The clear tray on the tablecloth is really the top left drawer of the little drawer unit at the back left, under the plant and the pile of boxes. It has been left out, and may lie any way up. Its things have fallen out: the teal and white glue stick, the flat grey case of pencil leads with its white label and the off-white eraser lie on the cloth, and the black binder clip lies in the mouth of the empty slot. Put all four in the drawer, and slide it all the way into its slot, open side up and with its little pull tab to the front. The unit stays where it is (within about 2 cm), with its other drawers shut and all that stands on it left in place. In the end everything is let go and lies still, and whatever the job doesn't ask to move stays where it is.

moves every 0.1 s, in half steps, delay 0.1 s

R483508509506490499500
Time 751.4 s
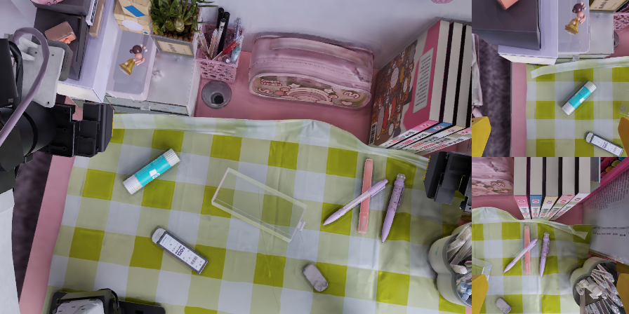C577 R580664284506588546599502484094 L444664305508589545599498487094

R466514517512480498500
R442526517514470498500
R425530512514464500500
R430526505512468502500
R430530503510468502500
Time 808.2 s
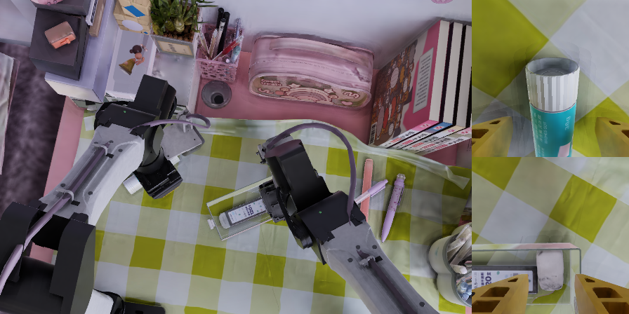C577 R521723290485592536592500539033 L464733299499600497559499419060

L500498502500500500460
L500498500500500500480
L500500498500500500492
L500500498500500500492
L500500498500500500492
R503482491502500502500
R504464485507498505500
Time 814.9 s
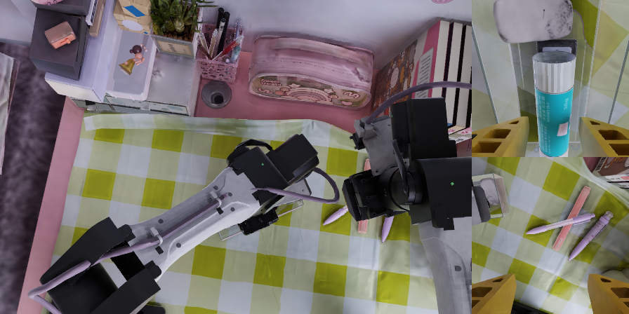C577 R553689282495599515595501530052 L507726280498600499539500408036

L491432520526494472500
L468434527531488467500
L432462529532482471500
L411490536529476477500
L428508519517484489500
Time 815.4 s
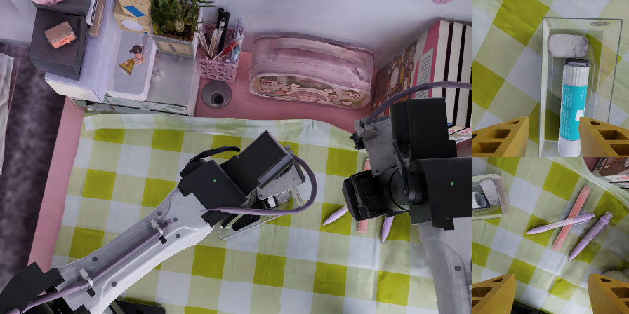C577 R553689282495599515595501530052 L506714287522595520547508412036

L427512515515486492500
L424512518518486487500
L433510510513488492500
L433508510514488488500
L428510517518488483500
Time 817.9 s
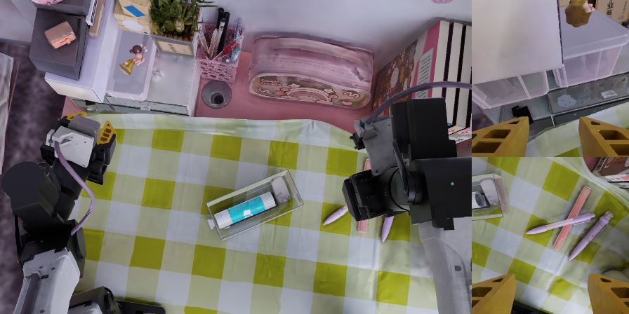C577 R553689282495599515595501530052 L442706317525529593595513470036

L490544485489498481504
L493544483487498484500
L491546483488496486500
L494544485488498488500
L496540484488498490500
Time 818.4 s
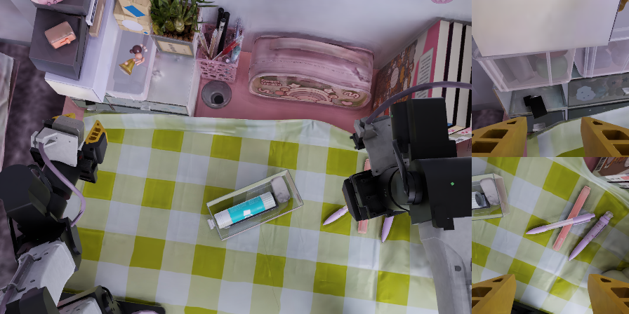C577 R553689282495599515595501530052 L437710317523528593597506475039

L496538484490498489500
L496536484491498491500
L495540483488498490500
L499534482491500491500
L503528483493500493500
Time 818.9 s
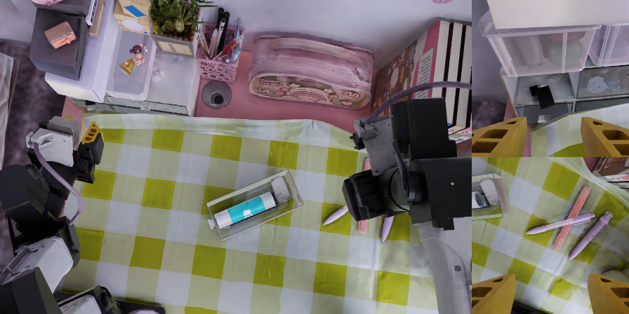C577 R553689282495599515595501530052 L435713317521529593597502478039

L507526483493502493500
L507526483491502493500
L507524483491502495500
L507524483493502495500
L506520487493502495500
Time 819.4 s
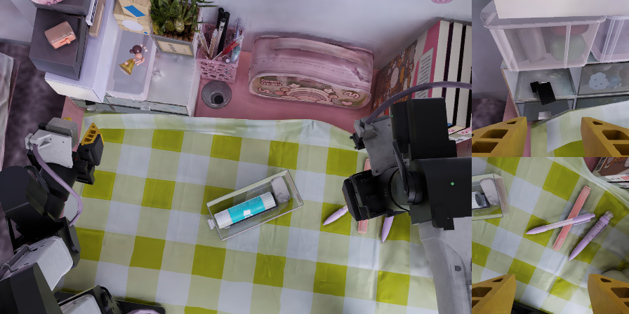C577 R553689282495599515595501530052 L435714317521530593598500478039

L505512491
L504504497
L502502498
hold
hold
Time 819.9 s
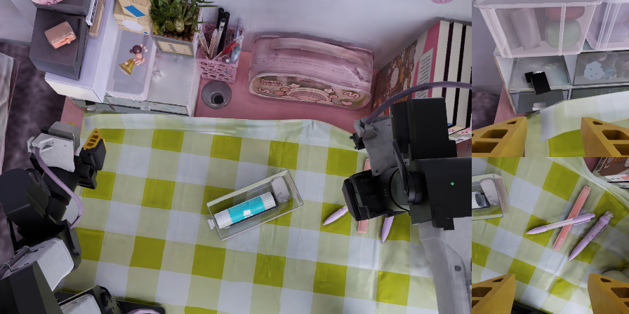C577 R553689282495599515595501530052 L436716315522532592597498477039

hold
hold
R512494502504510499500 L494482525516498501500
R523486505506518501500 L486468553531498503500
R521486505506516501500 L491484544520498499500
R531472507512524502500 L493512546507498493500
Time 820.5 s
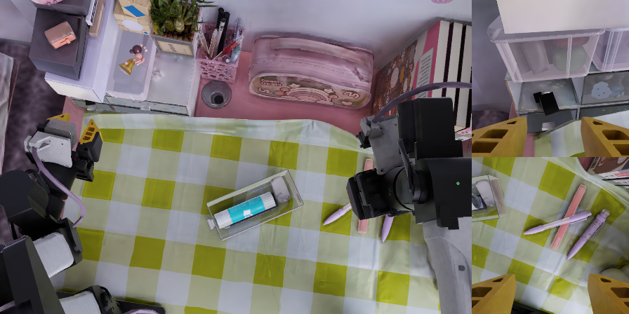C577 R555688282495599515597501526052 L434713319521522595597503478039

R544464509516532501500 L496512555507498495500
R556452511520538501500 L497520559503498493500
R556448511522540501500 L500524555499496494500
R548454509520534501500 L501514546
R541462506518528499500 L503512542500496500500
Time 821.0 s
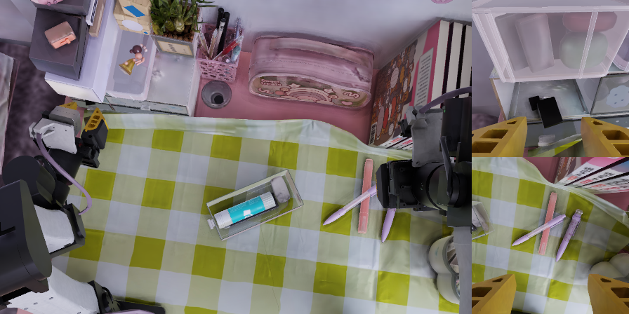C577 R564682285498597524600500506052 L435718326524520595597498476039

R525474504512518500500 L499504531
R512480502510510498500 L496498525
R504486501508506499500 L495498519
R502488502506504499500 L495498519
R502488502506504499500 L495498519
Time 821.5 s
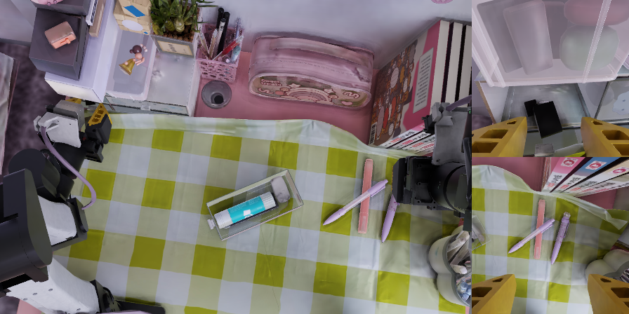C577 R568680285500596528600501497052 L436720328524521595597497476039

R502488502508502499500 L495498519
R502490500506502499500 L494498513502498502470
R502494498 L495498507502498502470
L499498504502500502486
L498498502502500502493
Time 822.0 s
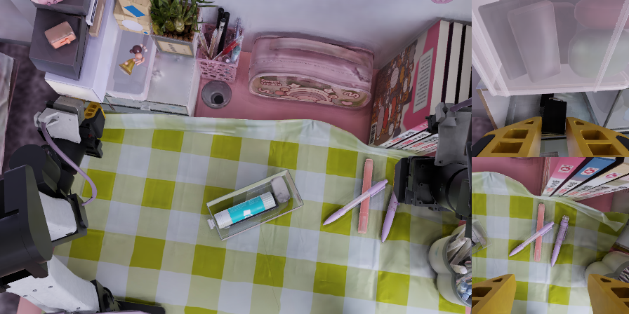C577 R568678285501595531600500496052 L435720330523521595597498477017

L500496502502500502493
L500496500502500500493
L502494490498502500484
L503494477496504499490
L497502456488502498490
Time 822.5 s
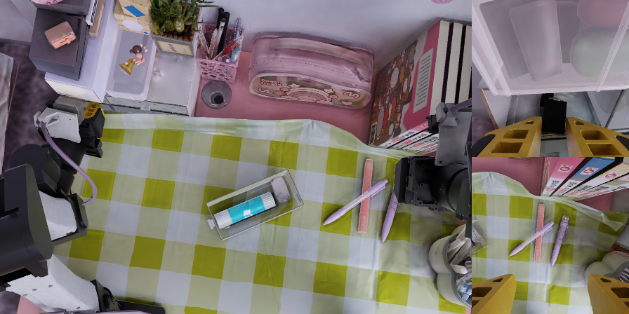C577 R569678285501595531600500496052 L435720331522521595597497478017

L494512436481502497490
L489500417474496500490
L488490407468492501490
L491486418476492504490
L519482438483488509490
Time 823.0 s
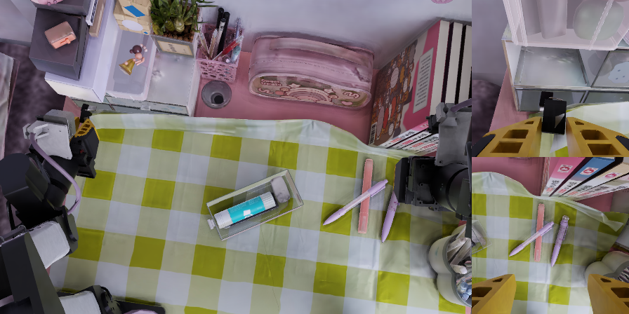C577 R569678285501595531600500496052 L433720318520539590598489483017

L547486448483484509490
L553490453483482509490
L546490458484470504490
L546498460480458499490
L531496467486456498490
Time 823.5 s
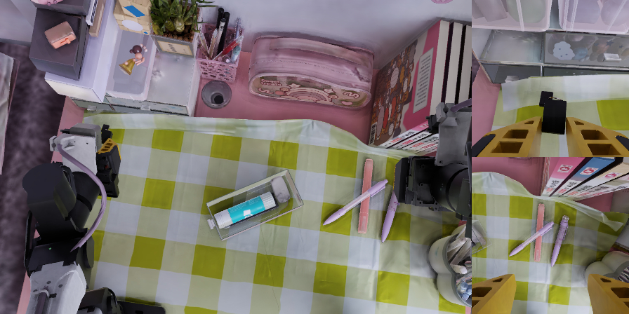C577 R569678285501595531600500496052 L447717308515552584599491488016

L523482478492454499490
L526466488498454500490
L535456492502458502490
L537456492504460499490
L541466490500462498490
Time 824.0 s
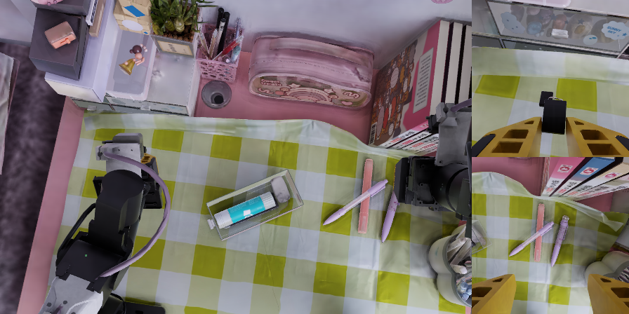C577 R569678285501595531600500496052 L461716302503562579600494501016

L548472486499466494490
L528474496503470493490
L532476495503472491490
L545484487497474492490
L564486482492478489490
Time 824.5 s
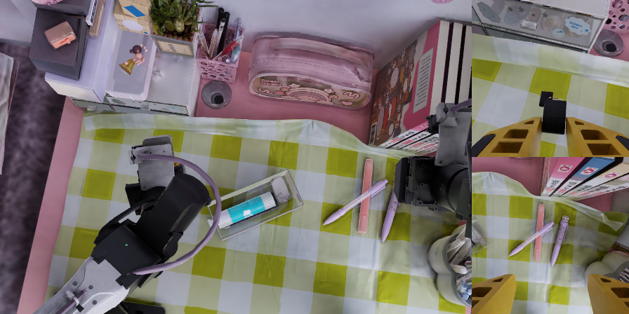C577 R569678285501595531600500496052 L473714299493567574599496513016

L547484491498478488490
L549484492498476486490
L556490485494476489490
L572492483490476487490
L551492490496480488490
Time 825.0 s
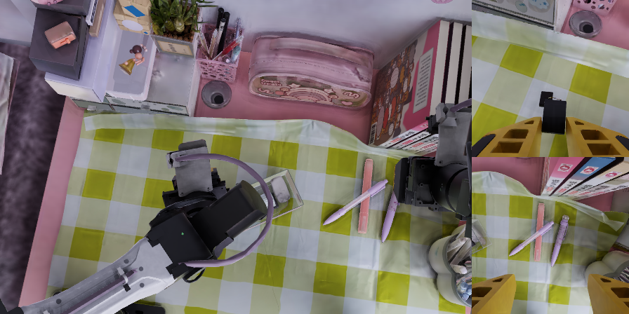C577 R569678285501595531600500496052 L487713294489574567598496520016

L551492490496478488490
L556496481491480491490
L574500478487480492490
L552500486490484489490
L556502485490484489490
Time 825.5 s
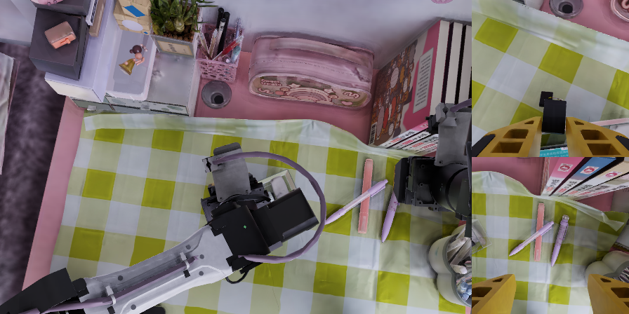C577 R569678285501595531600500496052 L501713291485579560595495530016

L558502481489484494490
L568506479487486494490
L558506481489486492490
L545504487491488493490
L535502492495492495490
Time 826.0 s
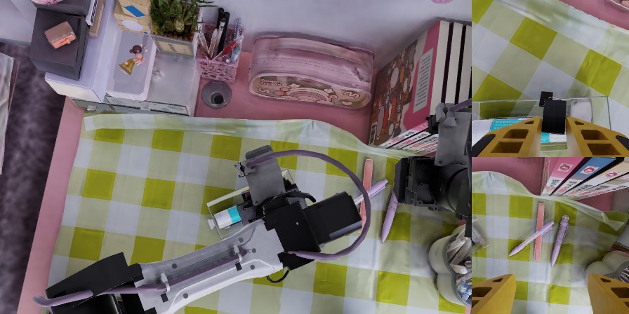C577 R569678285501595531600500496052 L513714288484583554593494537016

L530502495495496497490
L522502497
L516502496
L514502496496498499490
L512502496
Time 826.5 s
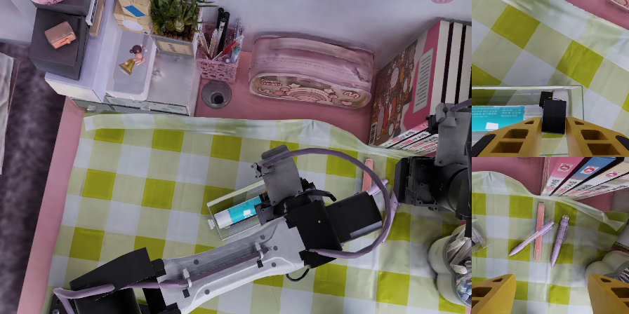C577 R569678285501595531600500496052 L520714288486584552592492539016

L514502496
L512502496
L505504495
L499502496
L495502497
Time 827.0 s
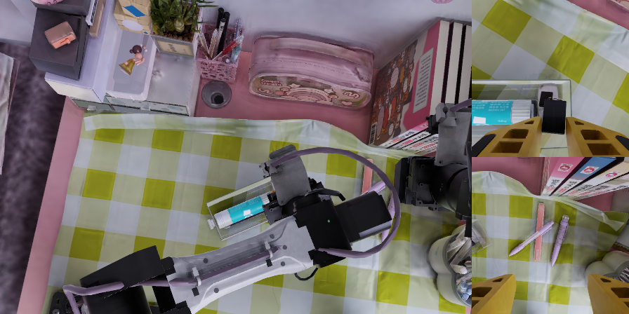C577 R569678285501595531600500496052 L523714288487585552592491539016

L495502497
L495502497
L495502497
L498502498
hold
hold
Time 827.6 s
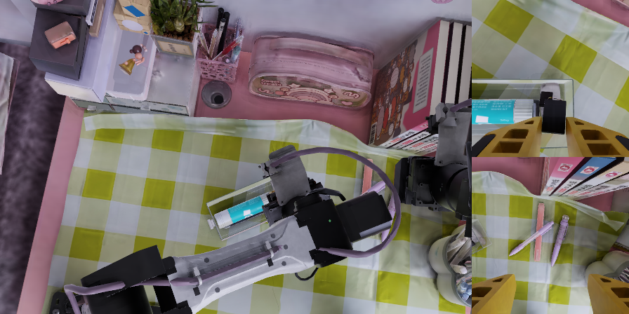C577 R569678285501595531600500496052 L523714288486585551592492539016

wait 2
L500518498499500504490
L502538498498500510490
L503552495494500515490
L504556497494500515490
L504532499497500509490
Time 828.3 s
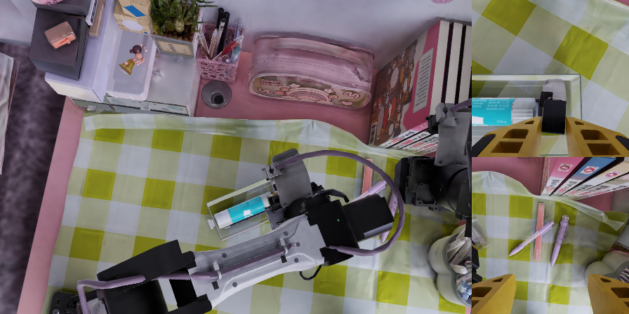C577 R569678285501595531600500496052 L523720287480585549592499539016

L502512500
hold
hold
L500498502502500498514
L500498502502500500508
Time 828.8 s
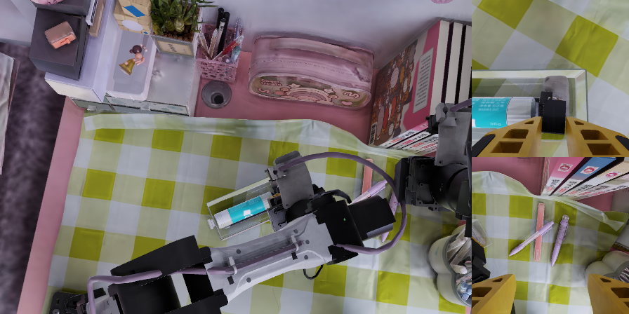C577 R569678285501595531600500496052 L523724287478585548592502539017

L500498502500500500505
hold
hold
hold
hold
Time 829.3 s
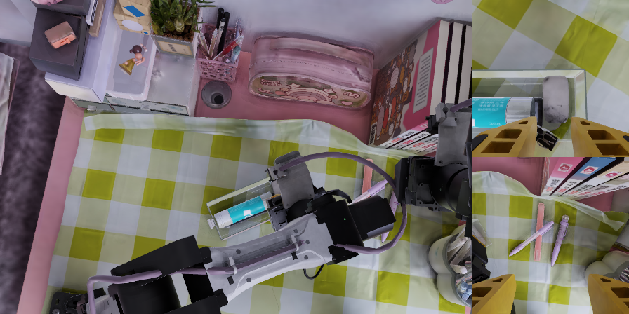C577 R569678285501595531600500496052 L523723287478585548592502539024

L507472505504502489500
L513446508509506480500
L509432509517518477504
L501424506521530477500
L479448497523540492508
L469474493525546504507
L462492492524550512509
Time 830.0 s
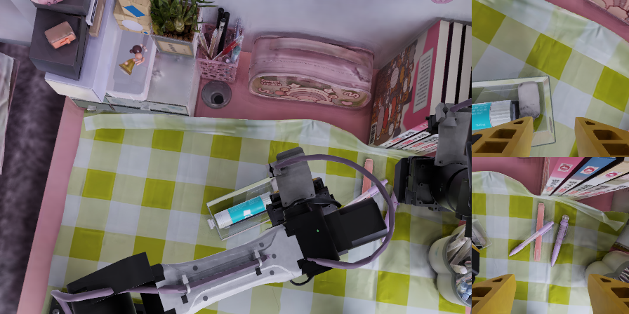C577 R569678285501595531600500496052 L527713288500581558594481527031

L460496492525552514506
L460492490526552514509
L460494488527552516507
L457498486527552516509
L459502486527550516506
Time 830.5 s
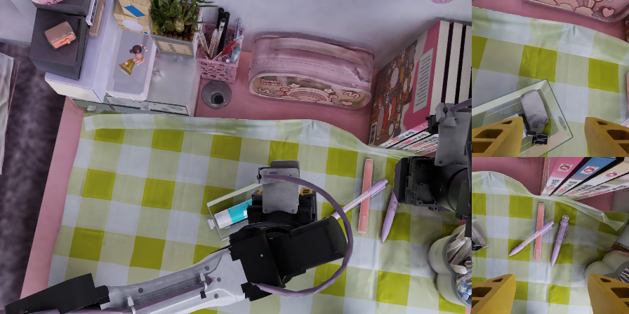C577 R569678285501595531600500496052 L523712286521571567597477494046

L459504484525552516509
L461508482523552517506
L462512480523554517509
L465514481523554515506
L466518479523554515509
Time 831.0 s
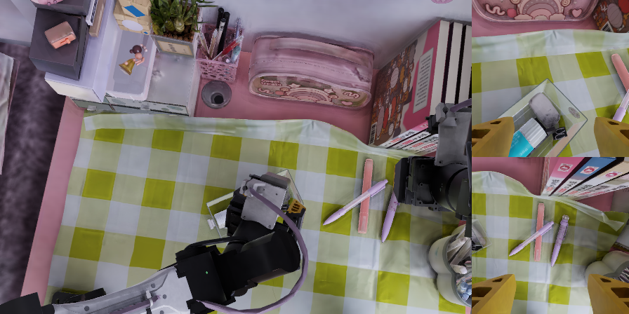C577 R569678285501595531600500496052 L518711284541560569591482462059

L468520477523556515507
L470522474522558513509
L473522472522558513506
L477522467522560511509
L478520465522562509507
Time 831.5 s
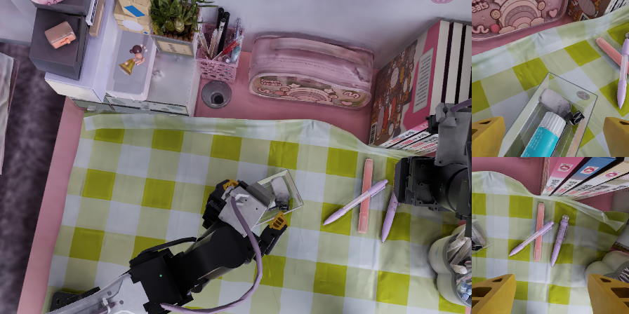C577 R569678285501595531600500496052 L512713282559552562576491436074

L480518463521562507509
L482518460523564505506
L482518460523562503509
L482518460521558503506
L492514461516548501500
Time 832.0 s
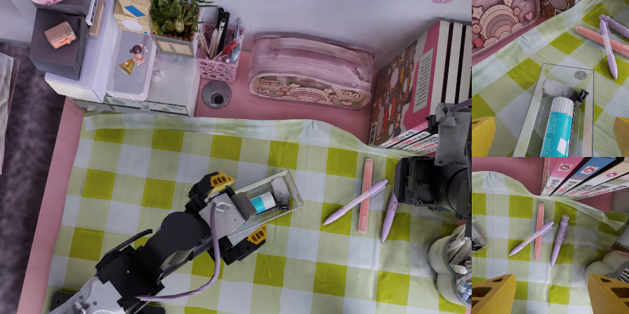C577 R569678285501595531600500496052 L506715281573546550555502417088

L495510466512536500504
L492510475508524501505
L487514484504516499500
L484514488504510499500
L482518489502508502500
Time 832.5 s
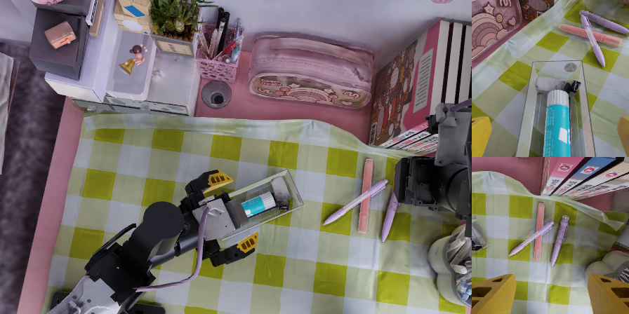C577 R569678285501595531600500496052 L505715279580544542543507410093

L486518486500508502500
L490514485500508500500
L493514483500508500500
L493516483500508500500
L493516483500506500500
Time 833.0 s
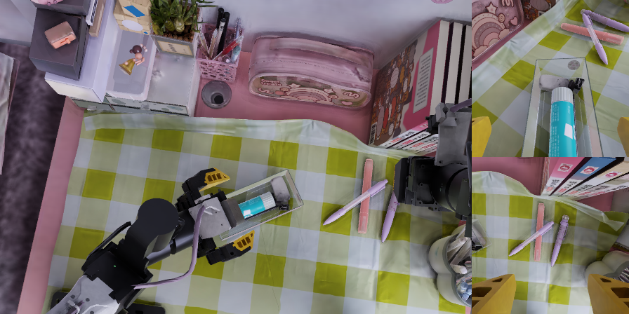C577 R569678285501595531600500496052 L503715280580543541542508410093

L493516483500506500500
L496510488
L499500494
L500496498
hold
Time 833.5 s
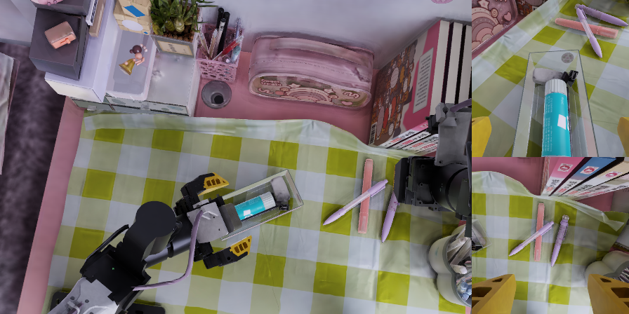C577 R569678285501595531600500496052 L503717278581544539540508409093

hold
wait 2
L498514502495500505500
L498526502489500510500
L499544504482500515500
L501550506478500516500
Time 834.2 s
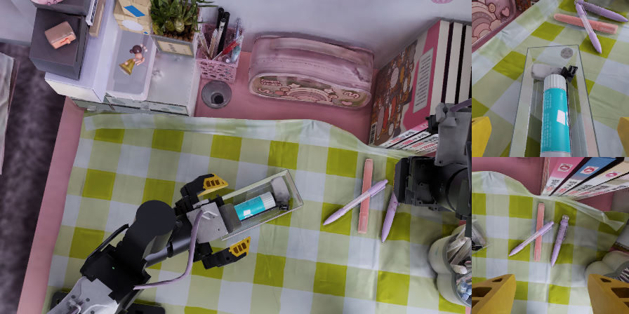C577 R569678285501595531600500496052 L502720278580547538540506408093

L504540510482500513500
L508526511485500510500
L512504514495500505500
L512494514
L510488515
